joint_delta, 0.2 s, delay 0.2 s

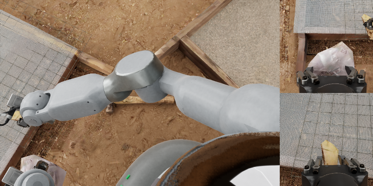R joints -6 87 -55 39 85 -32 23, 646 37 99, 46 16 -87, 34 -94 0, 41. L joints 21 -46 45 -103 -115 11 -71, 434 168 181, 34 8 -94, 23 -97 -1, 81. Camera 118 15 1247, 20 -26 -95, -79 -61 0

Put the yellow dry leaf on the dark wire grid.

R500500499500500501500521 L499500501500499499500493
